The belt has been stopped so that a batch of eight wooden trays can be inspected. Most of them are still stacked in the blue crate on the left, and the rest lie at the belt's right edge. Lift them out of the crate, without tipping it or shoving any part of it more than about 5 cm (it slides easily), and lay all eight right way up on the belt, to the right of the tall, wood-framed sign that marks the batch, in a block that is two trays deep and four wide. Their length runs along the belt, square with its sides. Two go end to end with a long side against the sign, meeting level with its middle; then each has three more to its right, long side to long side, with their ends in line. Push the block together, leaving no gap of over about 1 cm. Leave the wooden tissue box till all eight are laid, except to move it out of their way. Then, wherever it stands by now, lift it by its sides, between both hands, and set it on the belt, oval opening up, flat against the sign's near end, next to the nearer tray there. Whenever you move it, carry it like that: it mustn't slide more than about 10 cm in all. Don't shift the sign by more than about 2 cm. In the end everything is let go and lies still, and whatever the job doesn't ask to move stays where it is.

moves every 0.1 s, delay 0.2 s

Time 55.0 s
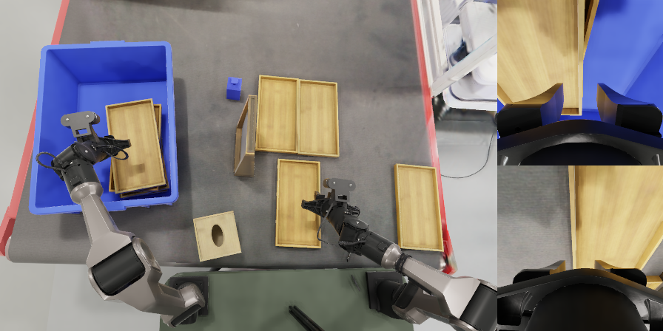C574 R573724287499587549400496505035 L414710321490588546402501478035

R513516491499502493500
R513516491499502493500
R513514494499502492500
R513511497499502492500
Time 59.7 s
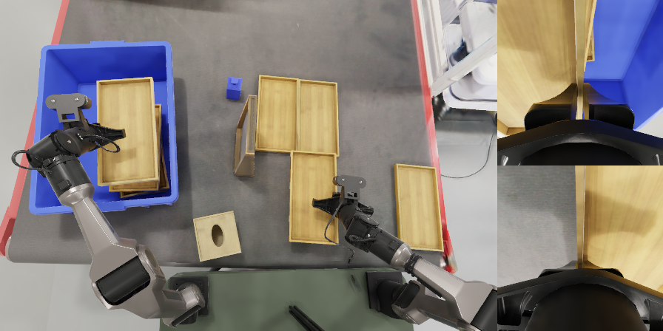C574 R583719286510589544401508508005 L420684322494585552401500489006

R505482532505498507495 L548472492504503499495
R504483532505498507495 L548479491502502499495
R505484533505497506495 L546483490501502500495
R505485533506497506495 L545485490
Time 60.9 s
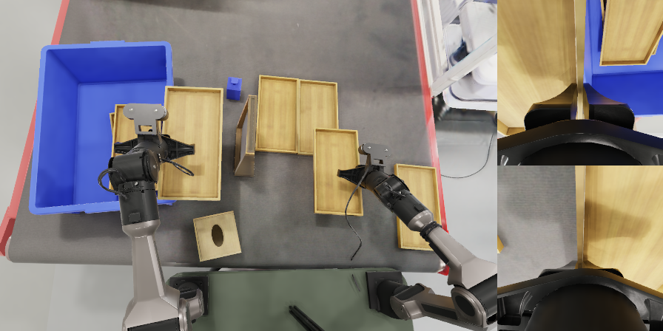C574 R602718307510591540401508508005 L463673312500585553400500501006

R506478538509498506495 L540493490502500501495
R506477538510498506495 L539493490
R507476539510498506495 L538494490503500501495
R507475540511498506495 L538494490503499501495
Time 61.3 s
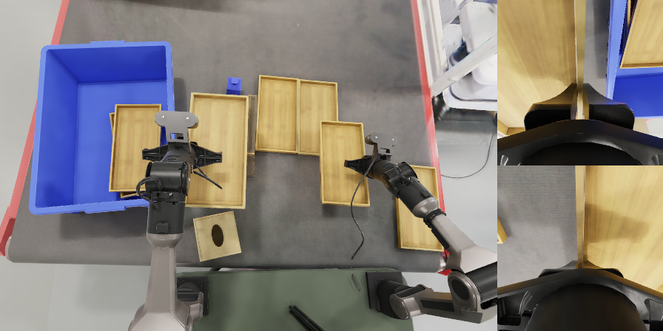C574 R608719314510592538401507507005 L478672308502585552400500503006

R508474540511498506495 L537494491504499501495
R508473540511499506495 L537495491504499501495
R509472540511499506495 L536496491505498501495
R509471539511499505495 L536496491505498501495
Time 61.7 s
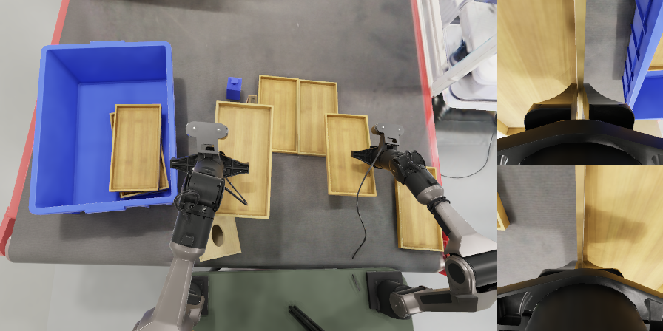C574 R613719321508592537400506506005 L493672302503585553400500505006

R510470539511500505495 L536496492506498502495
R511470539511500504495 L536496492507498502495
R511469539512500504495 L535497492507497502495
R512468539512500504495 L534498493508497502495
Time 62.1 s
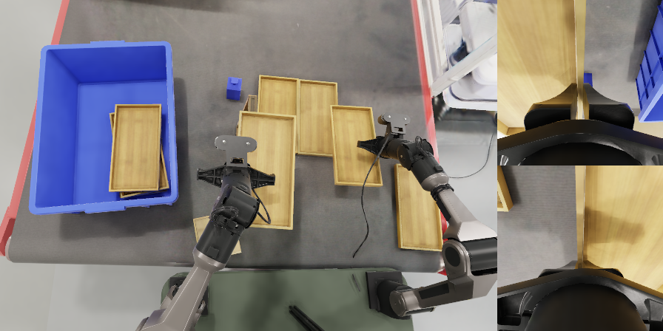C574 R619720329507593537400505505005 L506674297504584554400500506006

R512466539512500505495 L534499494508497502495
R512465539513500505495 L534501495508497502495
R512466539513500504495 L533508496505497503495
R513468539513500504495 L531514497503497503495
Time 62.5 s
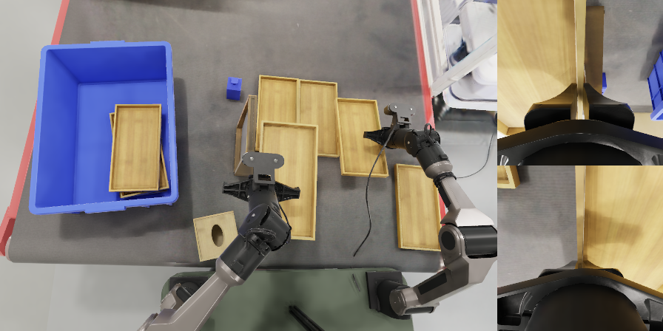C574 R625721337506593536400504505005 L520675291504582558400501506006

R512469539513501504495 L529517498502497504495
R510472536513501504495 L522523500500498504495
R508475533514501503495 L516529502498498504495
R507476531514501503495 L513531504496498504495
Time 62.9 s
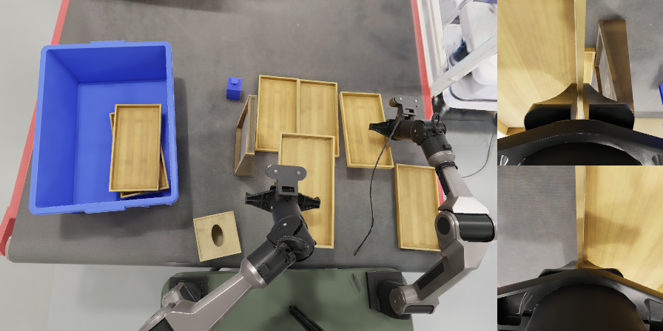C574 R631724344505594535400504504005 L532682286504583556400501506006

R505474529515501503495 L509534505497498503495
R503471530516501503495 L506536506498499503495
R501468529517501503495 L503537507499499502495
R500465526516501503495 L502538507
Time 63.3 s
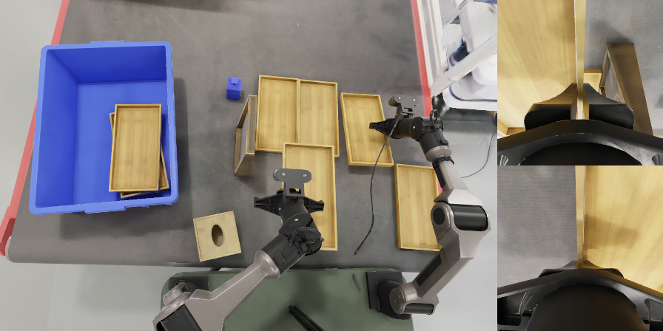C574 R634730347505594533400504505005 L536694285502587549400500504006

R499463523515501503495 L502538507502500502495
R499462521514501503495 L502537508504500502495
R498461520514501502495 L501536509505500503495
R498461519514501502495 L501532509505500503495
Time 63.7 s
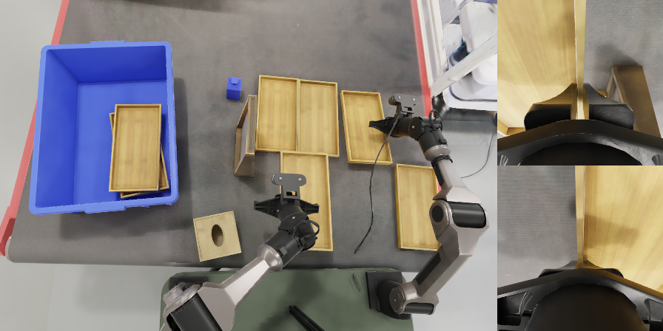C574 R634731349504594535400503505005 L537709284502589545400500504006

R498461519514501502495 L502527508505501503495
R498463518513501502495 L501521508505501503495
R499467514511501502495 L500512507504501503495
R499476509507500501495 L500508507504501503495
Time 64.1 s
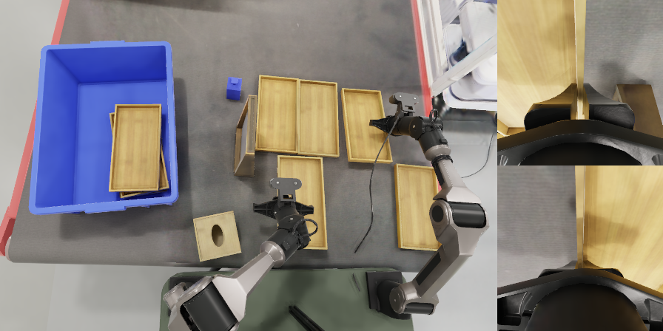C574 R634729351504592538400502505005 L538721284501589545400500503006

R500488504504500501495 L499507507504501503495
R500497502 L499507506504501503495
L498506506504501504495
R500502499 L498505506504501504495
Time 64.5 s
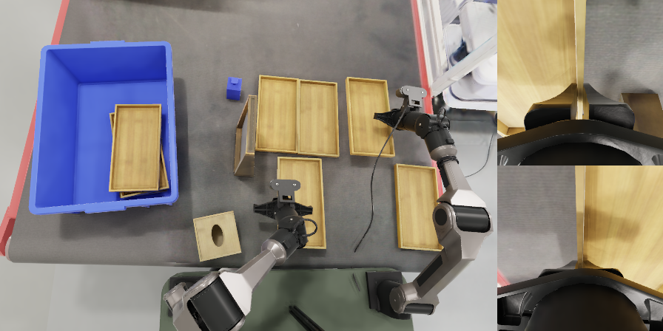C574 R634722354503589546400501505005 L539726285502589546400501503006

R500502499 L498504506504501504495
R500502499 L498504506504501504495
R500502499 L497504505504501504495
L497501505503501504495
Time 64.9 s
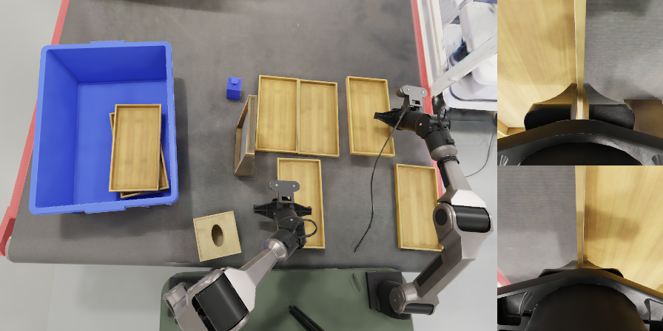C574 R634722354503589546400500505005 L539729285502589546400501502006

L497498505503501504495
L497496506503501504495
L497495506504501503495
L497495506504501503495
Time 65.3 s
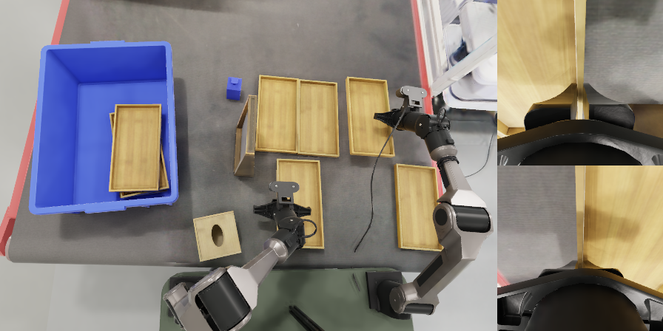C574 R634723354503589546400500505005 L539731284502589546400500502006

L497495506503501503495
L497496504503501503495
L497496503502501503495
L498497502
L498498501
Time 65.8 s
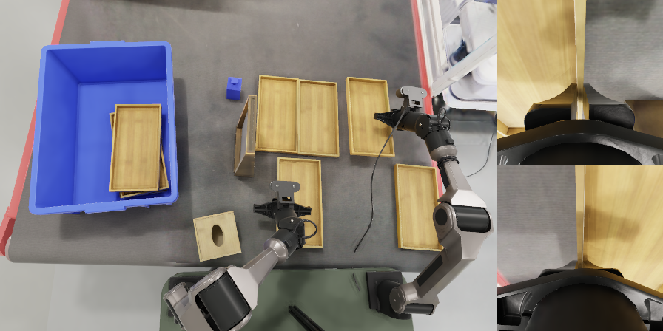C574 R634723354503589546400500505005 L539731285501588548400499504006

L499498501
hold
hold
hold
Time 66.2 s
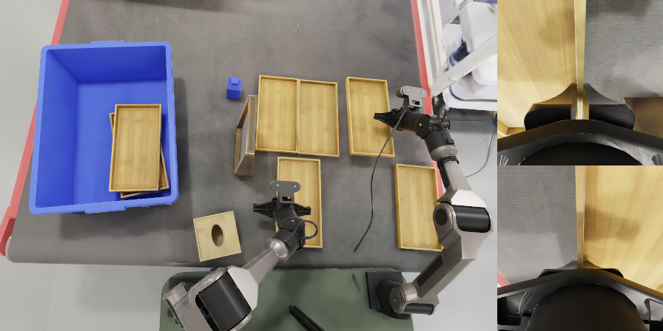C574 R634723354503589546400500505005 L539730286500587549400498504006

hold
R497506502 L502502499
R494512504501500500495 L503505499
R492522505502500500495 L504508498
R491532505 L503511499
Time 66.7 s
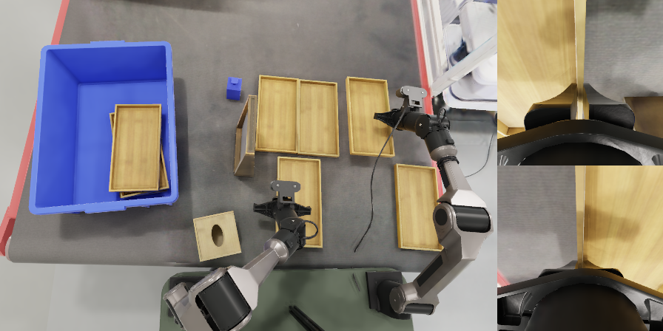C574 R634723354503589546400500506005 L539730286500587549400498504006

R492537503 L503511499
R494537502 L502510499
R496528501 L502510499
R497521501 L501509498
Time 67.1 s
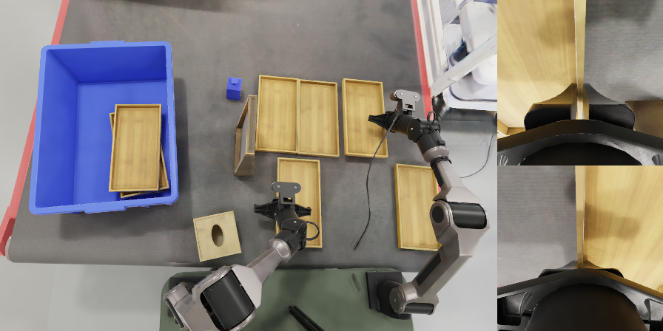C574 R633730355503588548400500506005 L539732286499587549400496504006

R497514501 L500512498
R497510501 L499514497
R495508500 L499512497
R493508500 L499508497
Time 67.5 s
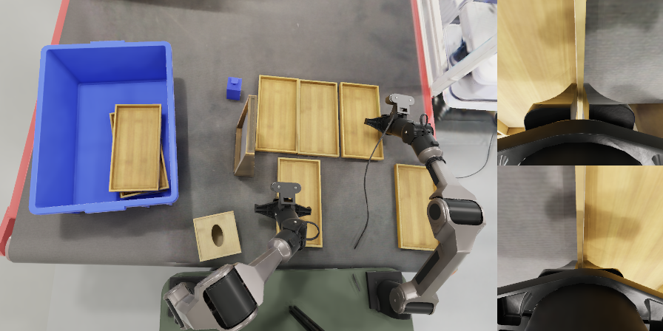C574 R633735355503588548400500506005 L540734286499587550400497504006

R492508499 L499506497
R491508499 L498505497
R493510499 L498505497
R495512500 L498505497
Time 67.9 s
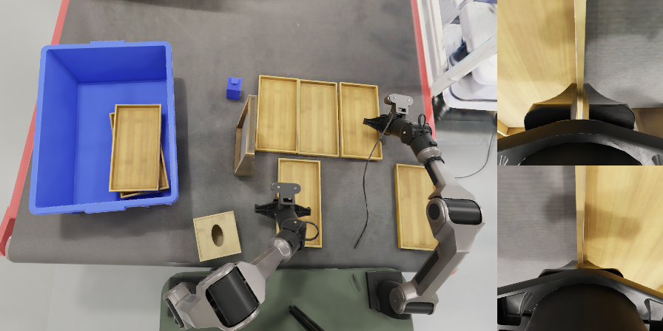C574 R632736356503588548400500506005 L541736286500587550400498504006

R497511500 L499504498
R497510500 L498503499
R497508499499499499517 L498502499500500500516
R497508499499499499517 L498502499500500501516
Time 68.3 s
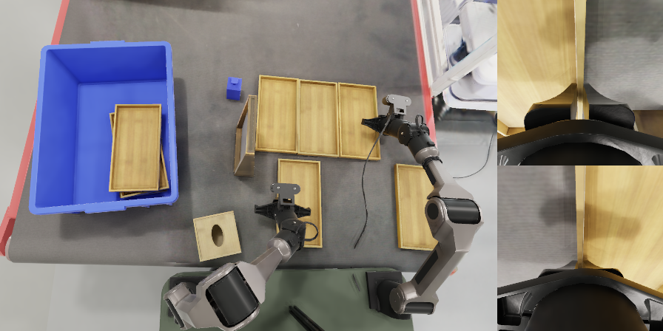C574 R631737356503587549400500506005 L541736286501587549400499504006

R497508498499499499511 L498502499500500501512
R497509497
R497509497
R498508497
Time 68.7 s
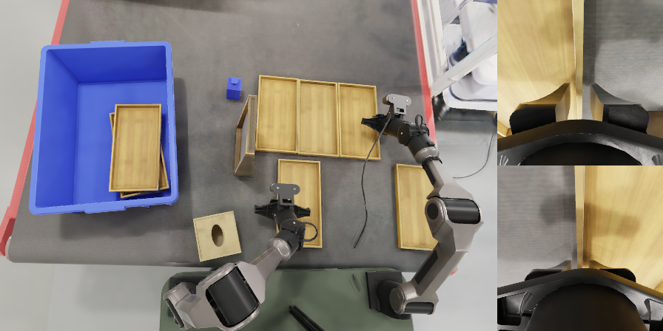C574 R631737356503587550400500506021 L540737286501587549400498504021

R500507497
R500499497 L499486500
R500492498 L499471500
R500485497 L498457500501500500505
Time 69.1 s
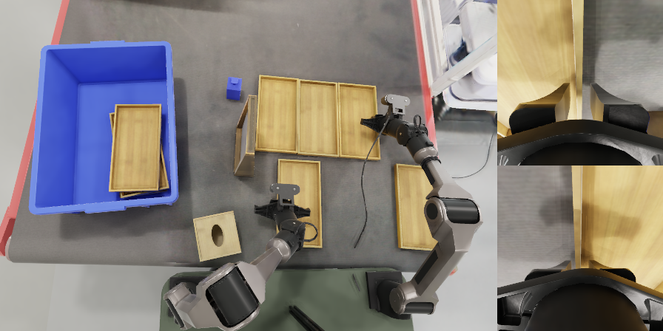C574 R631737356503587550400500506021 L540737285501587549400498504021

R500479498 L498450500501500499505
R500472499 L496449500
R500473501 L497464500
R497471499 L495464500501500500500
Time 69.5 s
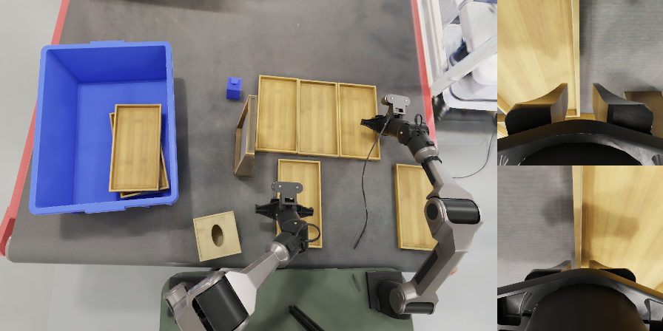C574 R631736355503588547400501506021 L540725285500587550400498504025

R495470496 L491461501
R493468493 L489454502
R495473494 L492463503
R494480489 L487465503502500499508
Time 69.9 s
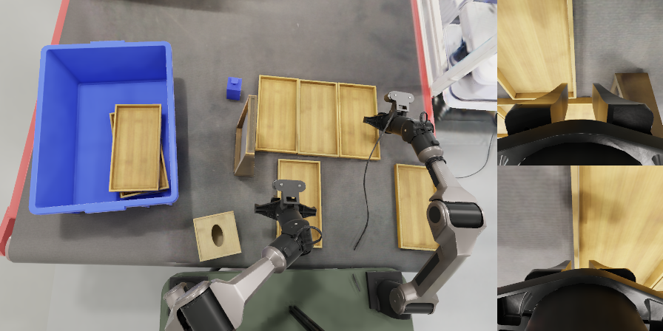C574 R630730355503588547400501505021 L538714284500587550400497504025

R491486484 L482465504502500499508
R489489481 L478459504
R491489487 L484467504
R490490487 L480471505502501499500
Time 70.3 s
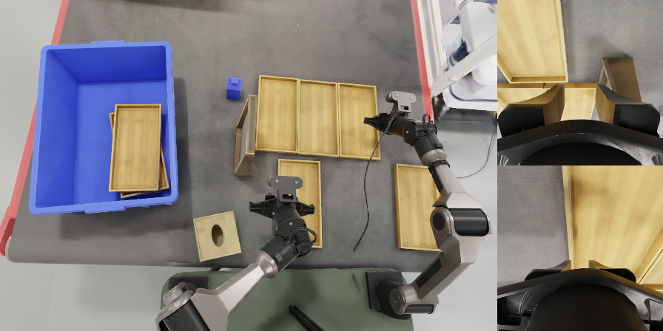C574 R627725351503588547400501505021 L533703284499586550400497503033

R489491485 L475473506503502499500
R488493483 L471472506503502499500
R487493482 L466476506503502499500
R486494482 L462482506
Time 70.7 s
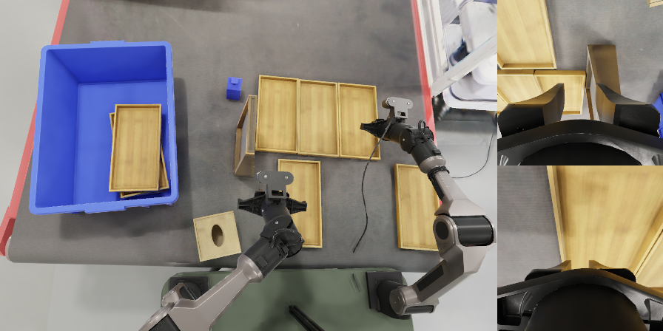C574 R623724345503588547400501505021 L525694285500586551400498503033

R487495482 L463485506
R486495482501501500505 L463488507
R487496481500501500505 L462490508502502500500
R487497481 L463492508
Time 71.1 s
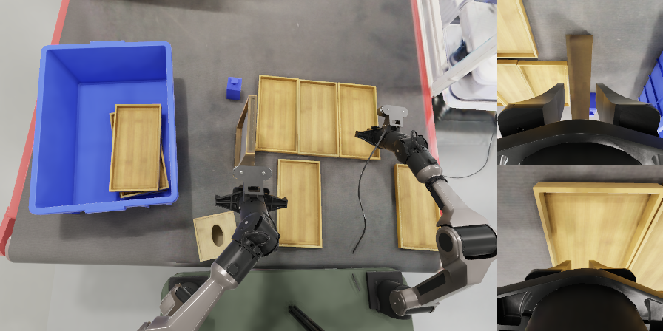C574 R618723339503588547400501506022 L511687286500585552400499502033

R487498481 L464492510503502499500
R487498481 L465491512503503499500
R488499481 L467491514504503498500
R488499481 L467490516504503498500
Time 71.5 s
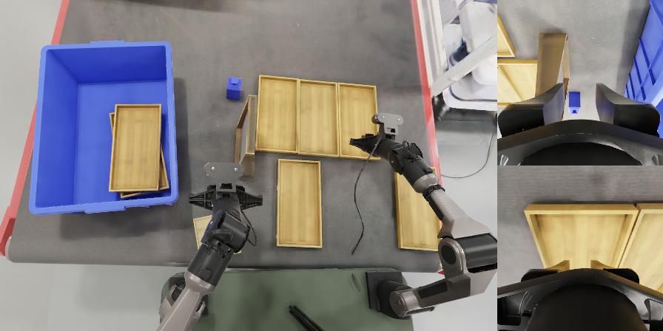C574 R613723332504588547400501506025 L496685287498586551400497501033

R487500480 L467491519505503498500
R488501481 L467491520505503498500
R488502480 L467489523506502497500
R488502480 L466488526506502497500
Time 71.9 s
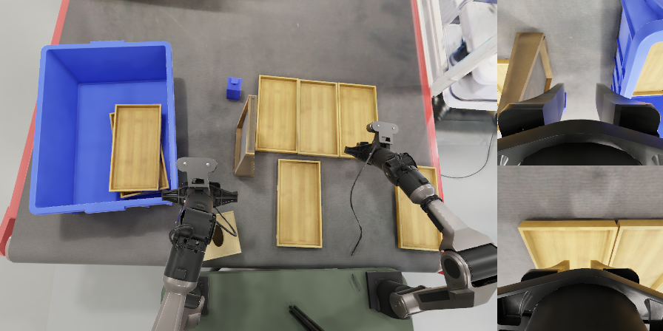C574 R608722325504588548400501507025 L483684288498587550400497501033

R488502480 L467488528506501497500
R488503480499500498505 L466490531505501498500
R488504480499500498505 L465492531505501498500
R490505480 L465493531504500497500
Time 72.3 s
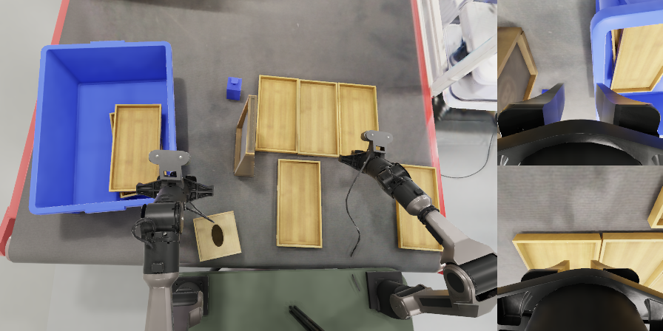C574 R602721319503587549400500507027 L470683292499587550400497502033

R491505479498500498500 L465494531504500497500
R491506478498500497500 L465494532504500497500
R492506478497501497500 L466494532504499497500
R493507478497501496500 L465494533504499498500
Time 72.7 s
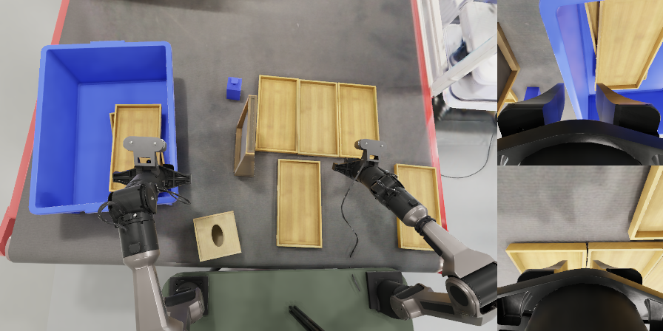C574 R597721313502587550400499506030 L457682298499587549400498501033

R494507477497501496500 L464493533504499498500
R495508478497501496500 L465493532505499498500
R495508478497502495500 L465494532505499497500
R495508477497502495500 L464496532505499497500
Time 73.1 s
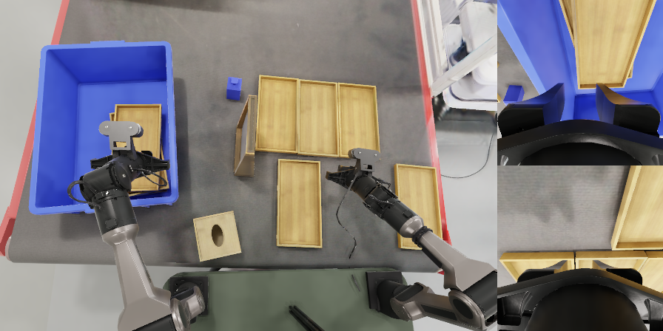C574 R591720306501587550400498505030 L444683305498589546400498499033

R496508478497502494500 L465496531505499497500
R497509478497502494505 L466501530505499498500
R497510478497502494505 L468505529506499498500
R498510478498502494500 L469506527506499498500
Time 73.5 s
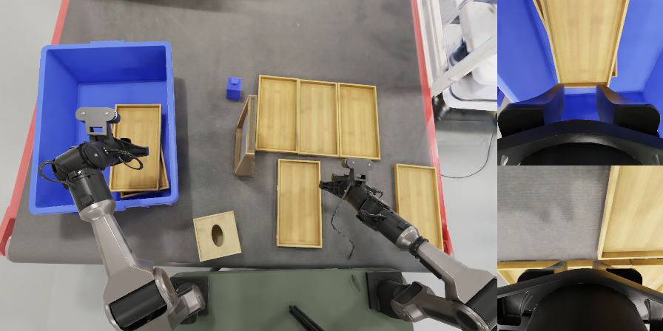C574 R585720299500587550400497505031 L432686313498590544400499497033

R499512479498502493500 L473512525507499498500
R500513479498502493500 L476516523508499499500
R500514481498502492500 L479517523508499500500
R502515483498502492500 L482519522509499500500
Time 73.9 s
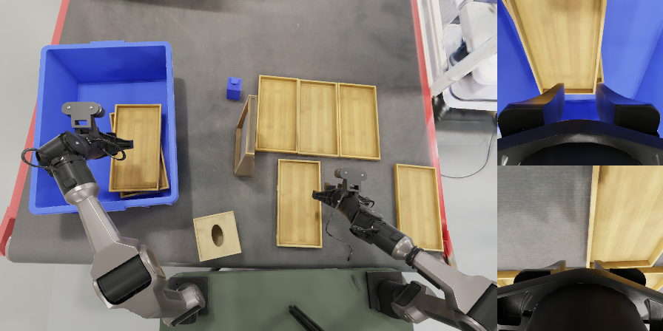C574 R580721292499587549400496505034 L422694317499591541400500496033

R505515486499502492500 L487519519509499500500
R507515489499502492500 L490516517510499500500
R509515492499502491500 L491510516510498500500
R511513495499502491500 L493501515510498500500
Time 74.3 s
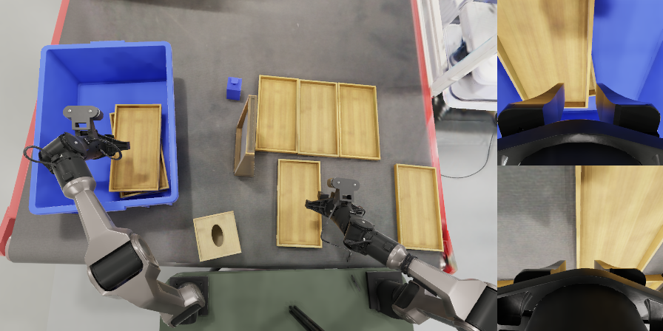C574 R575723286497587549400495504034 L417706320499592540400500497033

R512513497499502491500 L494497514509498500500
R512514497498502491500 L495496514509498500500
R513515497498502490500 L495496513509498500500
R513515498498502490500 L495495513509498500500
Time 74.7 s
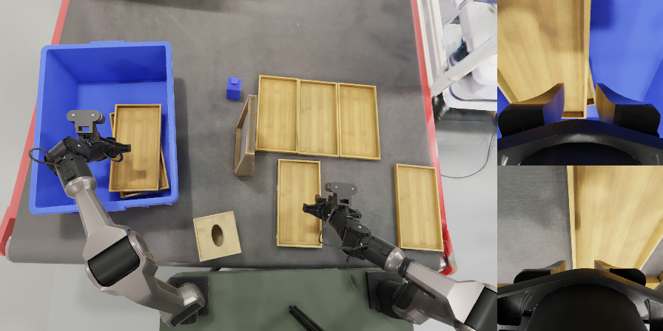C574 R573724284497587549400494504034 L416712321500591541400501497033

R513516498499502490500 L494494513509498500500
R514516498499502490500 L495493513509497500500
R514515498499502490500 L495494512509497500500
R514515499499502490500 L495492512509497500500
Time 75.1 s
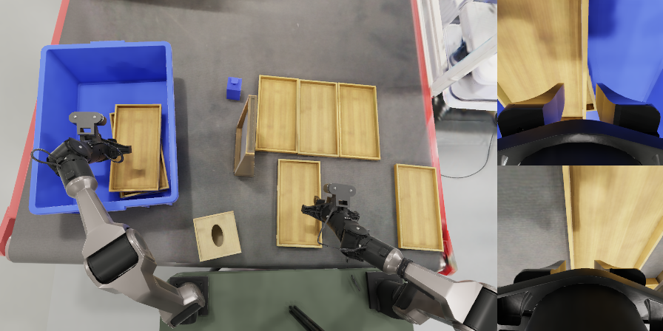C574 R572724283496587549400493505034 L415715321500591541400501498033

R514514500499502490500 L495489512509497500500
R515513501499502490500 L496486512509497500500
R515512501499501490500 L496485512509497500500
R516512502499501490500 L496485512509498500500
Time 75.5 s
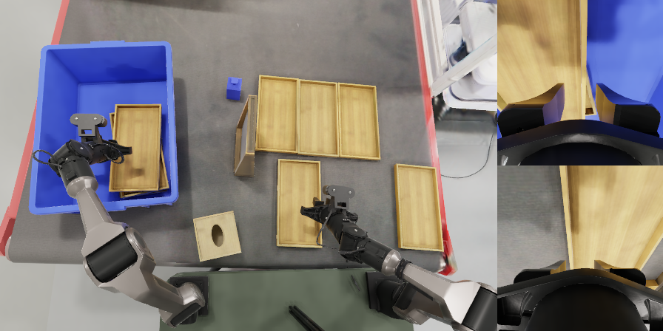C574 R572725283496587549400493505034 L415717321500591541400501498033

R515512502499501490500 L496485512509498500500
R514510501499501491500 L497487510507498501500
R510506501499501493500 L498489507505498501500
R506502500500501496500 L499491504503499501500
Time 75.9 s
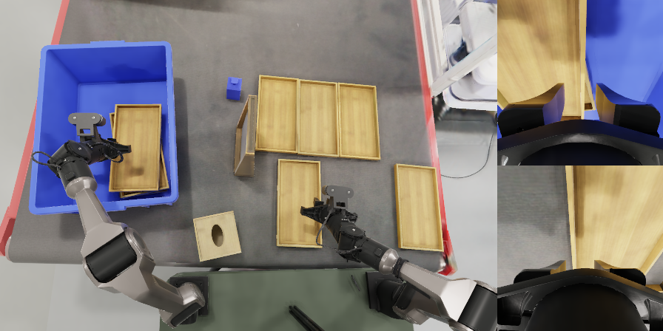C574 R573727283500587549400497505034 L414717323500590544400502497033

R503500500 L500493502
L500495501
L500497501
L500498501
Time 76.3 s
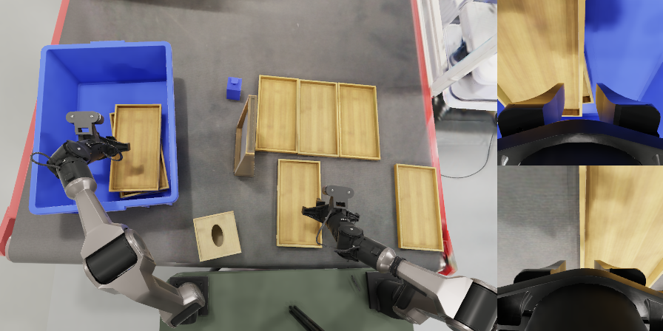C574 R576728283505588548400502506034 L414715324499588547400501496033

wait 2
R500505501 L500506501
R500511501 L500513501
R500518500 L501524501
R500523500 L502534499
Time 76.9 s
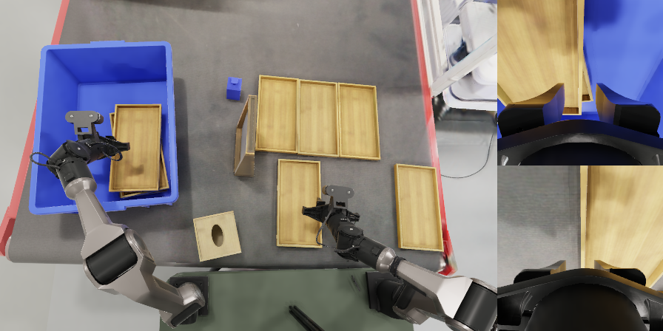C574 R576729283505587548400503506034 L413714324498588548400501495033

R499522499 L502537499
R498519499 L502536499
R499514499 L502529499
R499511499 L502524498
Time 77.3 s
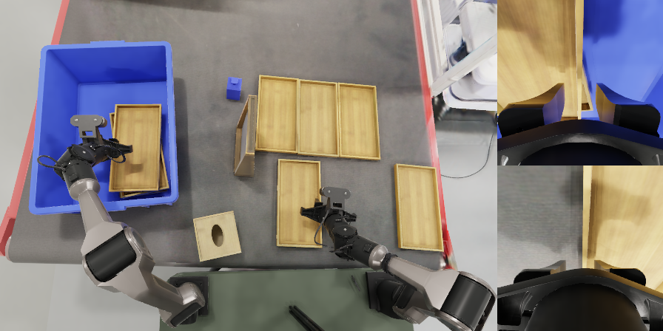C574 R576735283506587549400503506034 L413721325498587549400500495033

R500507498 L502517498
R501506497 L502513497
R502506496498500500465 L503511497498500498467
R502506496498500500465 L503511497498500498467
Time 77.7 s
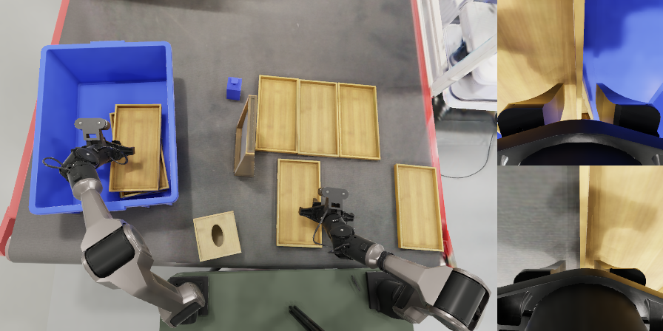C574 R576737284504587550400502505034 L413726325498587549400500495033

R504506496498501499481 L503511497498500498482
R505505497498501499495 L502511496498500498495
R504505497498501499495 L502510496498500499495
R504505497498501499495 L502510497498500499495
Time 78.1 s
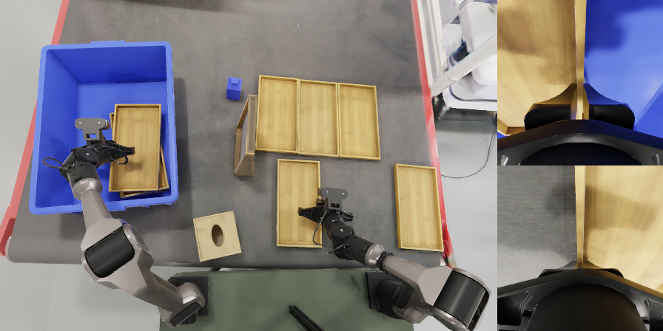C574 R575737284503587550400501505005 L413726325498587549400500495006

R504494497 L502495497
R504483497 L503480497
R504468498 L505459497498499499495
R502454501 L507438498
R502441508 L508421501501497500495
R500433513504500504495 L508413503503497501495
